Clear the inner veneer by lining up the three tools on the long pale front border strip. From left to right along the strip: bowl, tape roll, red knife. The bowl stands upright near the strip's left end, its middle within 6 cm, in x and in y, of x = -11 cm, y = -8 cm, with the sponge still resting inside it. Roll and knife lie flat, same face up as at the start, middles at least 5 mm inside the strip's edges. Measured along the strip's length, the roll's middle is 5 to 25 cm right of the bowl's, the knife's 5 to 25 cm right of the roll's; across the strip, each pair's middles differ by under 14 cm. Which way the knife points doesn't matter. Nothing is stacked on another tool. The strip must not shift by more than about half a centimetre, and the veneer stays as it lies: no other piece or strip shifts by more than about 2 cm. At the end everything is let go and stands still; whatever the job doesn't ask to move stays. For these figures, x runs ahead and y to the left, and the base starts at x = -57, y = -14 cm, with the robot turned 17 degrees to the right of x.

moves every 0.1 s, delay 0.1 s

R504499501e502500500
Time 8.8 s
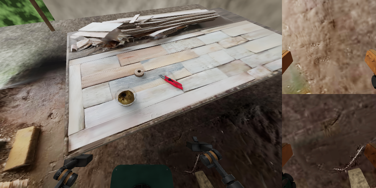C557 R605724275501595531600500497073e611628180 L391726255496595531600504500072e390622163 E500557

R517499501502502498500e507499498 L501501498
R534496505504504495500e515497496 L500501498
R550492507505505493500e523494496
R565485511508505491500e531491494
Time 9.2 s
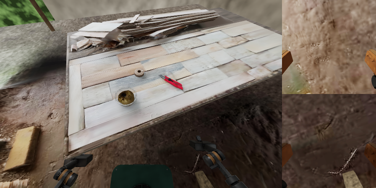C557 R615722278507593536600495494073e616627179 L391726255496595531600504500072e390622163 E500557

R575477513510504490500e538487492
R583468515512503489500e544483492
R587458518513502488500e548478492
R586448521514500488500e552472493
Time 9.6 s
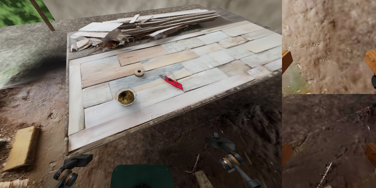C557 R647709285523583551597481487073e633620176 L391726255496595531600504500072e390622163 E500557

R582437524515497488500e555465494
R574429526515494488500e556459496
R562424527513490490500e555452499
R548421528511487491500e553446502
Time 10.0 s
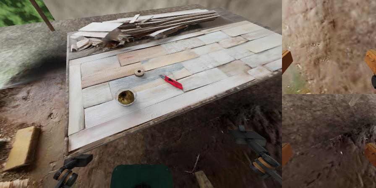C557 R678680297531564571594468488073e656604174 L391726255496595531600504500072e390622163 E500557

R534421527509485492500e550440506
R519425524505482493500e546434509
R506432521500480494500e541430514
R496441516495480495500e534427519
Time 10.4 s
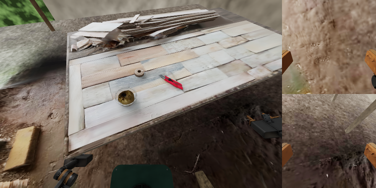C557 R688648308516553583591459509073e676578177 L391726255496595531600504500072e390622163 E500557

R491450510491481494500e527425523
R486459504488482493500e520424527
R487467498484484492500e512426529
R490474493481486491500e504430532
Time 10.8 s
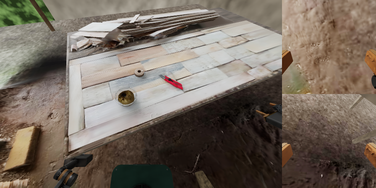C557 R681629311497566575580457542073e687546188 L391726255496595531600504500072e390622163 E500557

R495477489481489489500e498431534
R499479486481492488500e492434535
R504481485480495486500e486440536
R509480487482497485500e482446536
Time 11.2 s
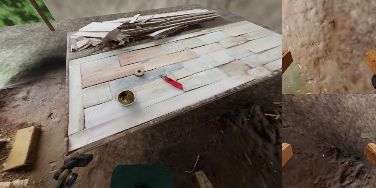C557 R679621304499586551565462566073e685517202 L391726255496595531600504500072e390622163 E500557

R510479488484498484500e479452534
R512477492487500484500e478459531
R512477494489500485500e477465528
R512477497492500485500e478471524
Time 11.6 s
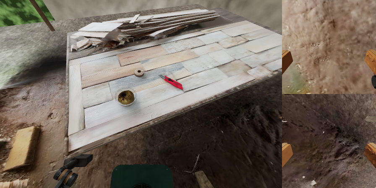C557 R684613298520594529554465576073e677498216 L391726255496595531600504500072e390622163 E500557

R511479499494501487500e481477520
R508483500495501490500e484483516
R505487501497501493500e488488511
R503492502499501496500e493493505
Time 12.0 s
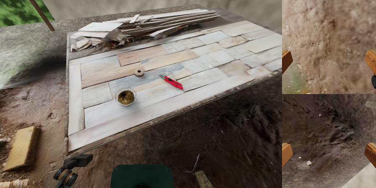C557 R688605296538591520548463580073e669489225 L391726255496595531600504500072e390622163 E500557

R501497502e498498501
R499498502
hold
hold
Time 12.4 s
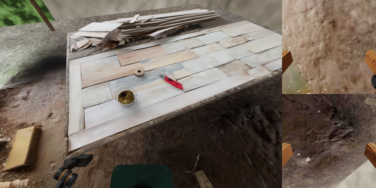C557 R688604296540590518547463580073e667487226 L391726255496595531600504500072e390622163 E500557

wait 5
B505500506
B510500511
B515500515
B518500519
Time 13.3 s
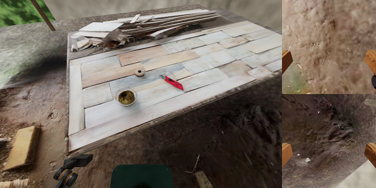C557 R688604298540590519546463580073e667487227 L391726255496595531600504500072e390622163 E500557

B520500520
B520500521
B520500521
B520500521
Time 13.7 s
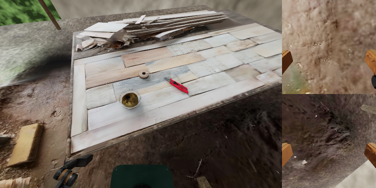C557 R690606299540590519546463580073e670490229 L393728255496595531600504501072e393625163 E500557

B520501521
B520501520
B515501514
B510501509
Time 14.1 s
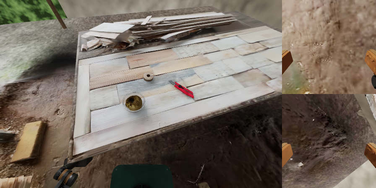C556 R687606298540590519546463580073e667489227 L390728254496595531600504500072e389624163 E500557

B505501505
hold
hold
hold
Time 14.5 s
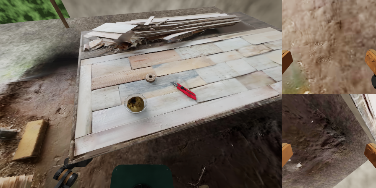C557 R688607296540590519546463580073e667490226 L392729253496595531600504500072e390625161 E500557

hold
R498497505501501500500e499499502
R491488518503504500500e491493512
R479478536506507501500e480487526
R461473553508509501500e469483539
R437474565508510503500e458485551
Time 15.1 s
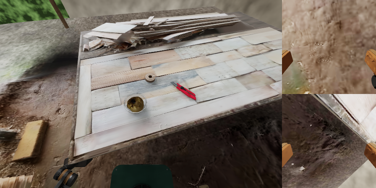C557 R681600307541589521554458573073e661487234 L392729253496595531600504500072e390625161 E500557

R408480572508510507500e448489560
R379491569508509512500e440497563
R348505558505509517500e434507564
R329518537500509520500e430518563
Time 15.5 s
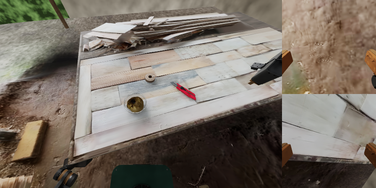C557 R637594336531591526572460556073e640484257 L392729253496595530600504500072e390625161 E500557

R396513516499503513500e459513534
R393516500496503514500e460517530
R341523484490510522500e442529539
R399516483492504514500e463520524
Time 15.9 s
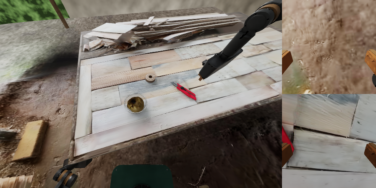C557 R579601341508598519587484547073e618491276 L391729252496595529600505500072e391625161 E500557

R404513473491503513500e465521519
R372511455485509519500e454530522
R376506447483507518500e456531518
R411502455486504512500e465525512
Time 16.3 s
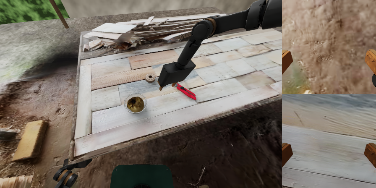C557 R528607325484599501591514538073e599502286 L391730252496595529600505500072e391625161 E500557

R448498471491502507500e480514506
R482500489497501503500e493505502
R498501499
hold
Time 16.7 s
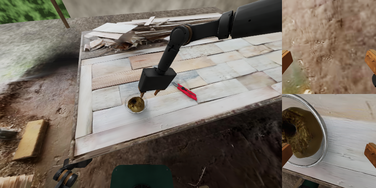C557 R508605318474596491591527532073e590506291 L390728255496595529600505500072e389624164 E500557

hold
hold
R499501497500500500460
R498503493500500500460
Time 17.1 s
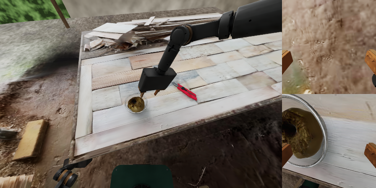C557 R508605318474596491591527532068e591506291 L390728255496595529600505500072e389624164 E500557

R497505494500500500460
R497507496500500500466
R498508497499500500477
R498509498499500500489
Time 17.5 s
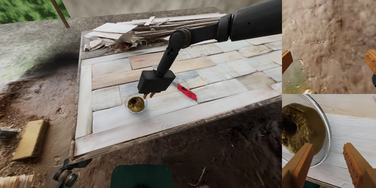C557 R507607316474596491591528532026e590506291 L390728255496595529600505500072e389624164 E500557

R498509499
R498509498
R498508499
R499507499
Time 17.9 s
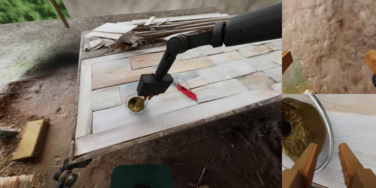C557 R506610315474596490591528532020e589509292 L390728255496595529600505500072e389624164 E500557

R499506499
R499505499
R499503499500500500481
R499500500500500500481
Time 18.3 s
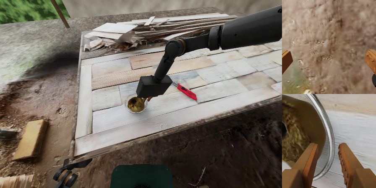C557 R506613315474596490591528532015e588510292 L390728255496595529600505500072e389624164 E500557

R500500500500500500490
hold
R500497500
R500493500
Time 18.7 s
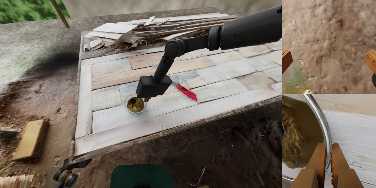C557 R505613315474596490591528532005e588510292 L390728255496595529600505500072e389624164 E500557

R500489500
R500487500
R500487501
R500487501
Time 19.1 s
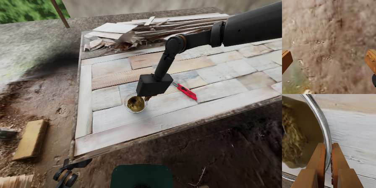C557 R506609315475596490591527532004e588508292 L390728255496595529600505500072e389624164 E500557

R500492500
R500498500
hold
hold
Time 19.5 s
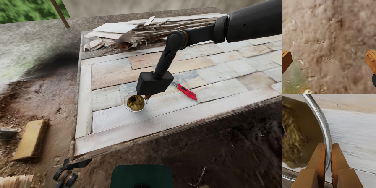C557 R506607315475596490591527532004e587507291 L390728255496595529600505500072e389624164 E500557

R490500491500498499497e491500499
R465501467500492499497e472501496
R441502440500487500497e455503492
R433503423500485500497e446505488
R442502424500485500497e450505486
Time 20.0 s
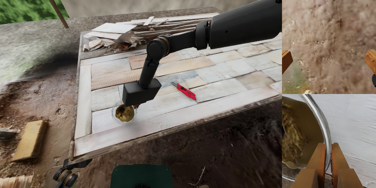C557 R490608295477597488586526544004e576509286 L391730252496595529600505500072e391625161 E500557

R464501446500490501497e467503489
R486501477500496501497e488501495
R498500497
hold
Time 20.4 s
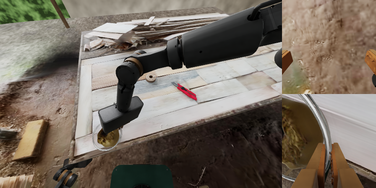C557 R476608279478596485580527554004e563509285 L390728255496595529600505500072e389623164 E500557

hold
hold
R500506500
R500512500
R500512500
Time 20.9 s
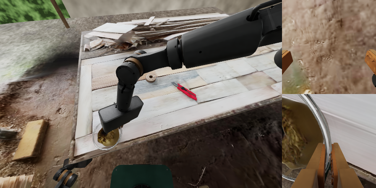C557 R476609280478596485580527554004e563509285 L390728255496595529600505500072e389623164 E500557

R500509499
R500507499
R501505500
R501503500500500499514
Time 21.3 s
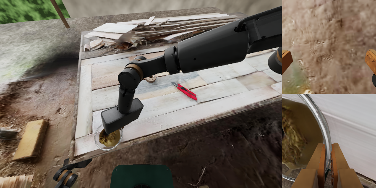C557 R476612280478596485580527554004e563511286 L390728255496595529600505500072e389623164 E500557

R500501500500500500512
R501495501500500500507
R503491502e501489496
R503489502500500500513e502488496
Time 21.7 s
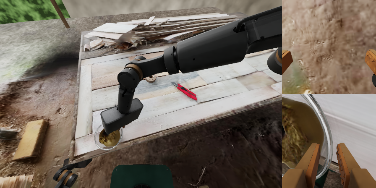C557 R476611279478596485580527553016e563511285 L390728255496595529600505500072e389623164 E500557

R504488503500500500512
R503488502500500500540
R503488502500500500540
R502487502500500500535
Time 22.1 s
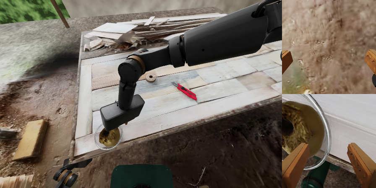C557 R477607281478596485580527553043e564507284 L390728255496595529600505500072e389623164 E500557

R500487501500500500523
R500493500500500500512
Re499494496
Re499495497
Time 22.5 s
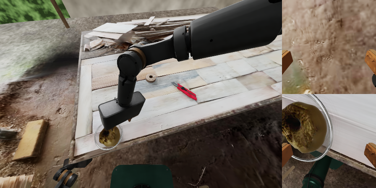C557 R477602280478596484580527553072e565505284 L390728255496595529600505500072e389623164 E500557

hold
hold
hold
hold
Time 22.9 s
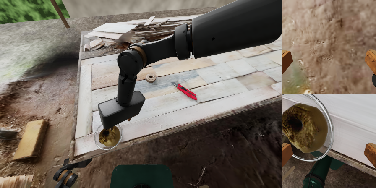C557 R477602281477596485580527553072e566504283 L390728255496595529600505500072e389623164 E500557

hold
R514509551508505501500e511502506
R560525660525515499500e534510517
R552518624519512498500e527509514
R586515632522512494500e533511514
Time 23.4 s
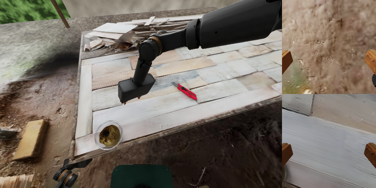C557 R491608317478597507586517548072e572506287 L391728255496596529600505500072e389624164 E500557

R566511598517508495500e524509510
R561506570511507495500e520507507
R535503540507503497500e511504504
R512501512
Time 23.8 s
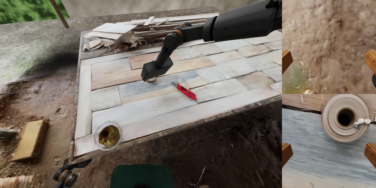C557 R517613352486594530591500541072e582511288 L391730251496596529600505500072e391625161 E500557

hold
hold
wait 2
R498504500
R496509501
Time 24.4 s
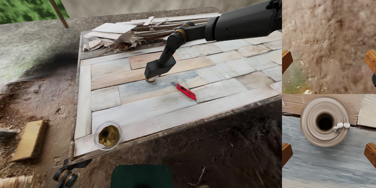C557 R519614354487594531592499540072e583511288 L391730251495596529600505500072e391625161 E500557

R496511501
R498512501
R498512503
R497511504
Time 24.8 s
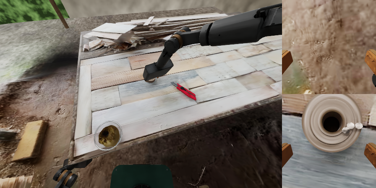C557 R517618354486594531592500540072e581515289 L391730251495596529600505500072e391625161 E500557

R497509506
R497508508
R497504505
R497502505
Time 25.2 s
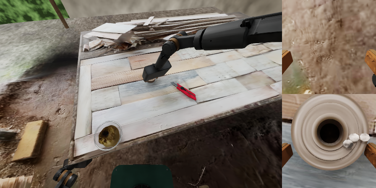C557 R516622357487594531592499540072e579519290 L391730251496596529600505500072e391625161 E500557

R497502507
R498501505
R498501504
R497501506
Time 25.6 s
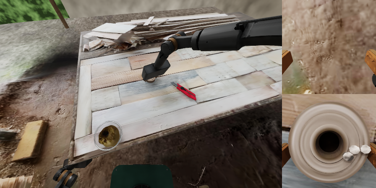C557 R515623359487594531592499540072e578522291 L391730251496596529600505500072e391625161 E500557

R498500504500500500490
R499500501500500500490
R499496500500500500495
R499493500500500500495
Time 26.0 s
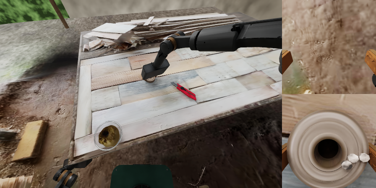C557 R515623360487594531592499540068e577523291 L391730251496596529600505500072e391625161 E500557

R500490500500500500495
R500487500500500500505
R500486500
R500486500
